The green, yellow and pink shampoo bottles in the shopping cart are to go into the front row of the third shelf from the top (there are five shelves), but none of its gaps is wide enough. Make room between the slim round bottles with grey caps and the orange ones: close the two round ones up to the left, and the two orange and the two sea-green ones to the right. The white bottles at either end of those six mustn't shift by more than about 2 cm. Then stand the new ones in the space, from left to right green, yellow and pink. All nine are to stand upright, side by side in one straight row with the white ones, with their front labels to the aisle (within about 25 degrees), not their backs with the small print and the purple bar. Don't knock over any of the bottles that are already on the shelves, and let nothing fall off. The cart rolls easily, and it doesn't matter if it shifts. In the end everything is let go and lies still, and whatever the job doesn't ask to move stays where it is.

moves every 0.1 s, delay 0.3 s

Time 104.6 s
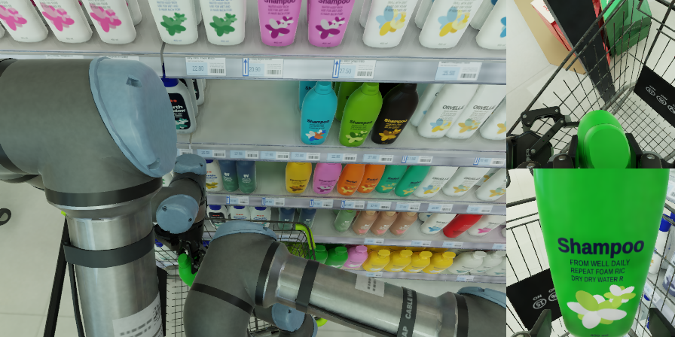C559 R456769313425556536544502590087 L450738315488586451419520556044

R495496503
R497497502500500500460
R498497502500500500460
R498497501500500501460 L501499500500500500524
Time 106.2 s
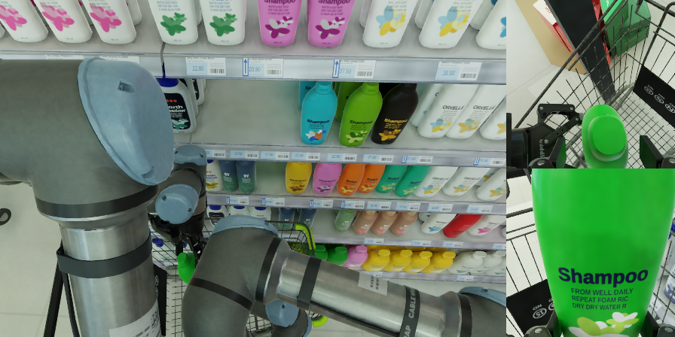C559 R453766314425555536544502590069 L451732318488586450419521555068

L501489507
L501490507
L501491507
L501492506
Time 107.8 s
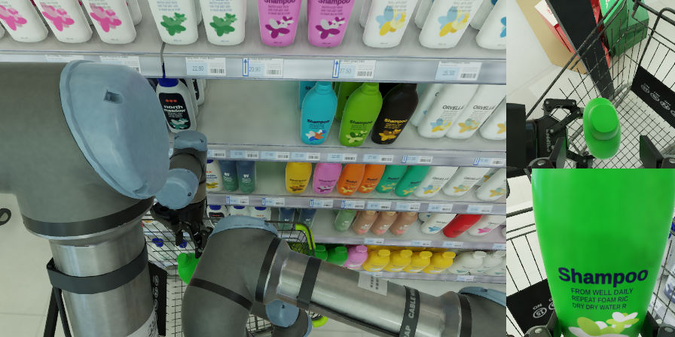C559 R453766314425555536544502590069 L452724322488586450419521555068

L501496504
L500496504
L500496503
L500497503
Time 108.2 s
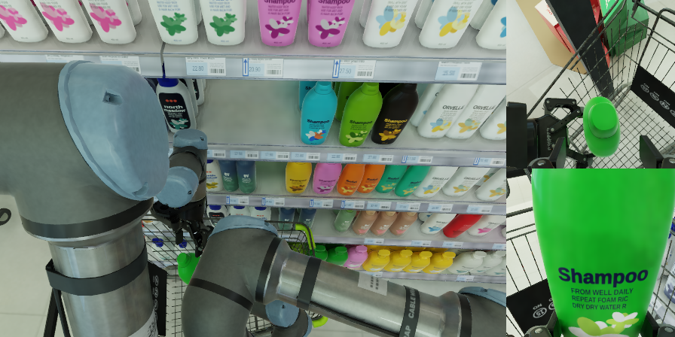C559 R453766314425555536544502590069 L452724322488586450419521555068

L500498503
L500499502
L500499502
hold
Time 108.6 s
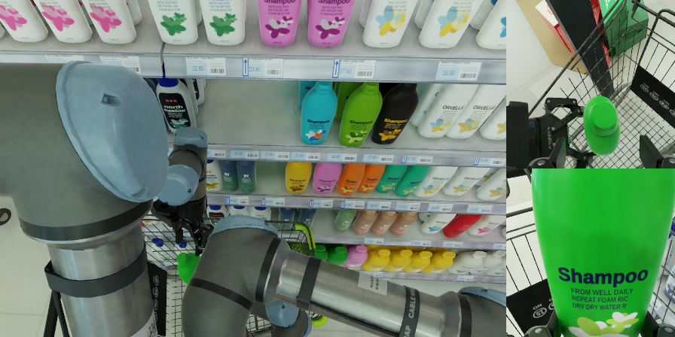C559 R453766314425555536544502590069 L452723323488586450419521555068

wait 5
R502508499501500499490
R505523497502500497490
R506531496503500497490
R505528496503500497490
R504520497
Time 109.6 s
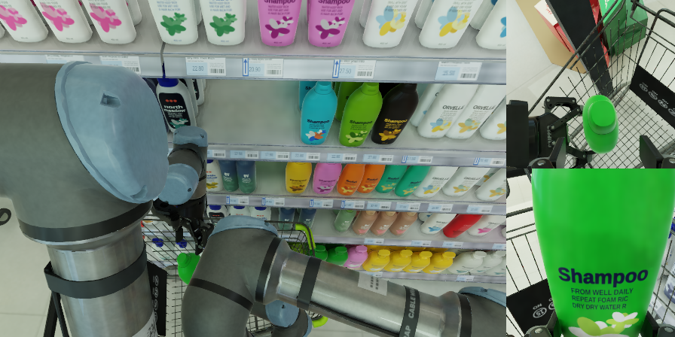C559 R454768314425556536544501590069 L452723323488586451419520556068

R502512498
R501506499
R501503500
hold
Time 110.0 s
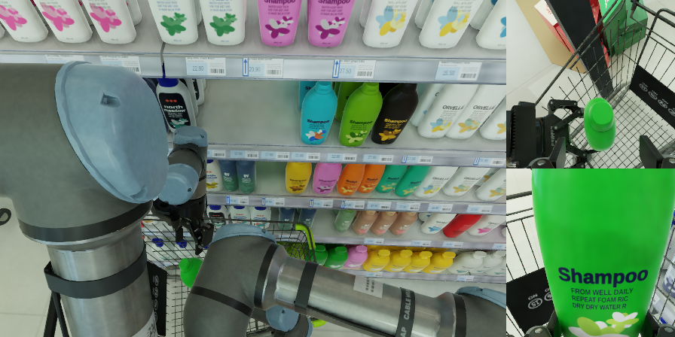C559 R455773313426556537544499590069 L452723323488586451419520556068

hold
hold
R502499506500502500490
R507497521500509500490
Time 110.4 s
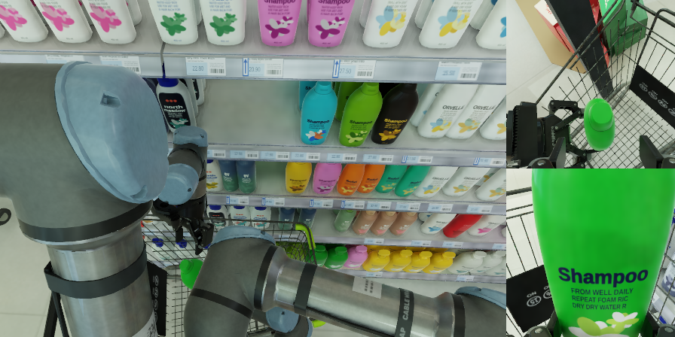C559 R455774313427556538544498590069 L452723323488586451419520556068

R516494544501519500490
R529489570501530501490
R543481593503541502490
R560474609505550503490
R552476588504541503490
R564470590506545504490
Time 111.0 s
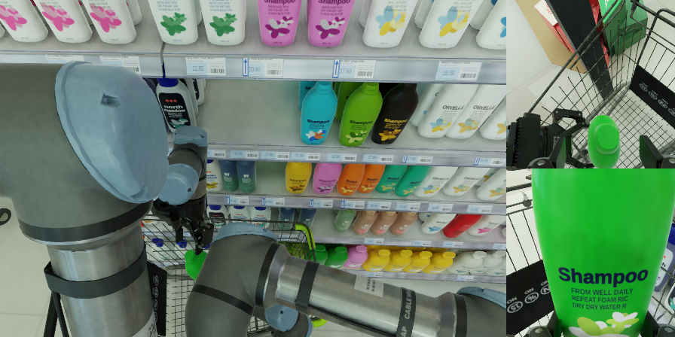C559 R460773325434556550559497581069 L452723323488586451419520556068

R575463589509548505490
R587455590512552507490
R571462570510541506490
R574458562512540506490
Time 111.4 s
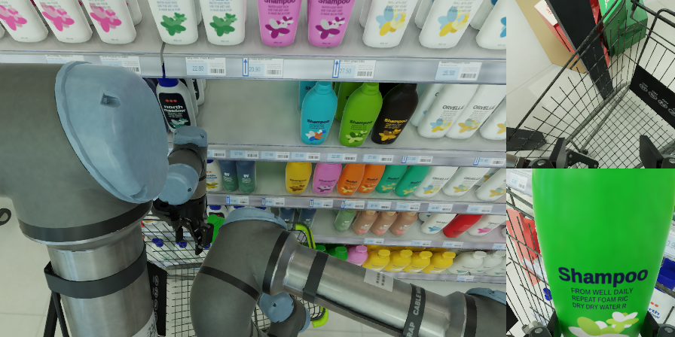C559 R474768348457553573585496553069 L452723323488586451419520555068

R571458552512536506490
R567459544512533506490
R555465534510527505490
R538475522507519503490
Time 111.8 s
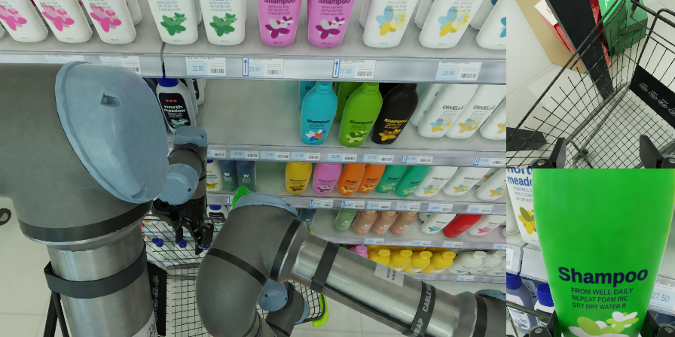C559 R495757367488542590599497515069 L452723323488586451419520555068

R522483513505511502490
R511490507503506501490
R505494504501503501490
R502496502
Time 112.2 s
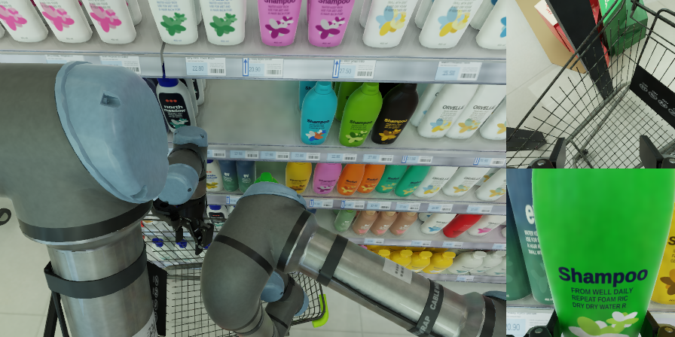C559 R506751373503536593600500497069 L452723323488586451419520555068

R500497501
R500498501
hold
hold
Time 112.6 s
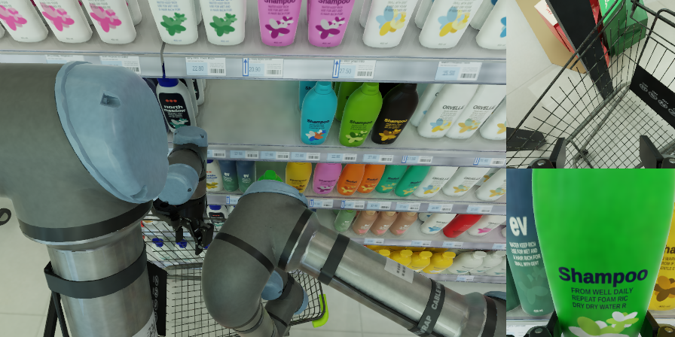C559 R507750373505535593600500495069 L452723323488586451419520555068

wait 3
R500500505
R500499510501500500490
R500499516
R500498520502500500490
R501499521
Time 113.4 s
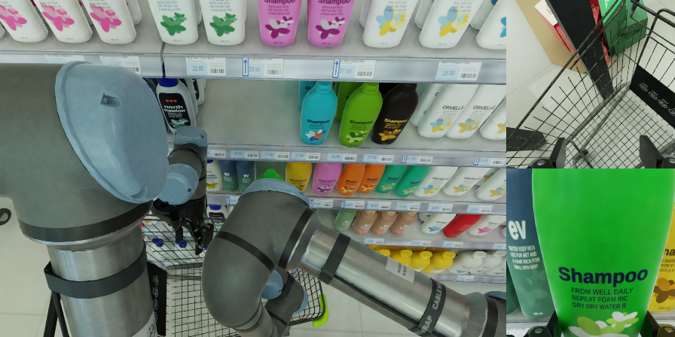C559 R507749374505536593600501494069 L452723323488586451419520555068

R502500522
R502502522
R502503522
R502504522
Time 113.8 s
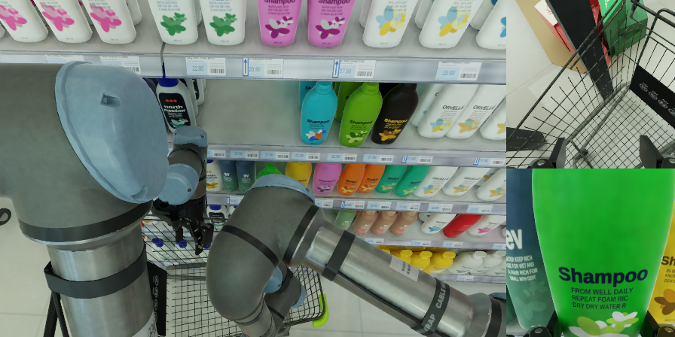C559 R507749379505534594600501494069 L452723323488586451419520555068

R502504522
R502505522
R502505522
R502508521
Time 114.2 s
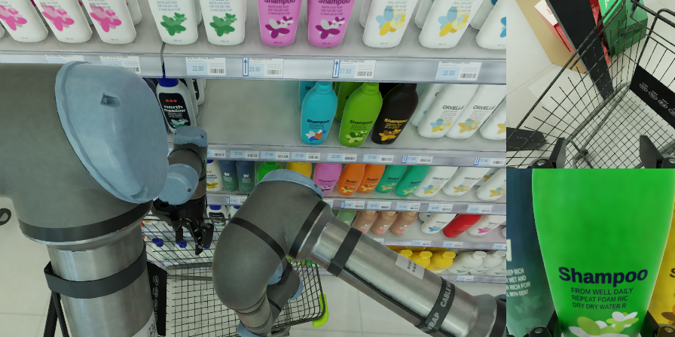C559 R507749384505534594600501494069 L452723323488586451419520555068

R502510520
R502514517
R502517513
R502517509
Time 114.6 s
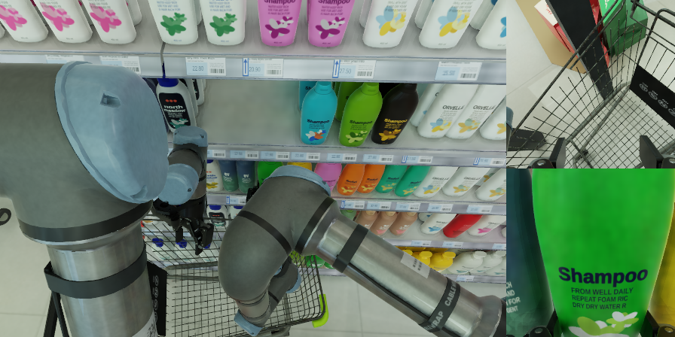C559 R507750390505534594600501494069 L452723323488586451419520555068

R501515505
R501512502500500500514
R501509501500500500507
R501507500500500500507
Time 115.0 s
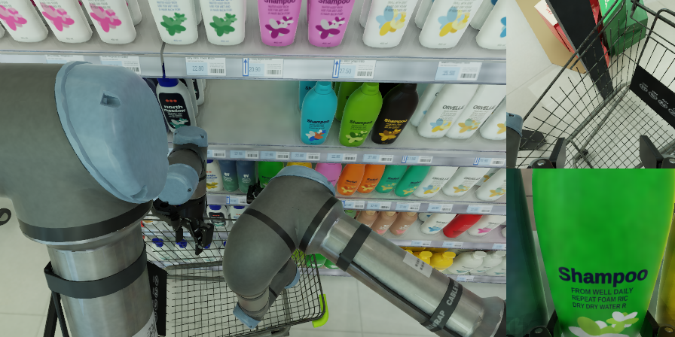C559 R508753393505534594600501494069 L452723323488586451419520555068

R501505500500500500507
R501503500500500500506
R501503499
R501502494
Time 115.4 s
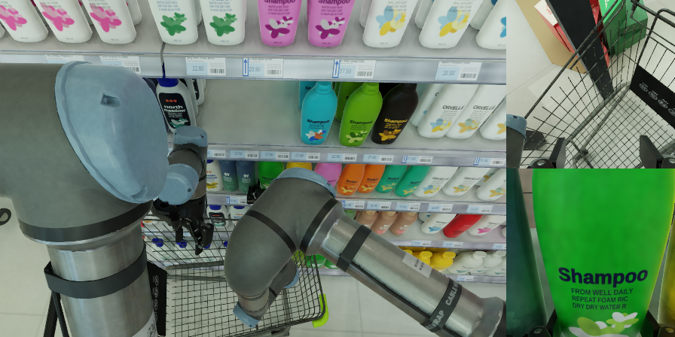C559 R507755393505534594600501494078 L452723323488586451419520555068

R500502489
R500501484
R499501480
R499499479
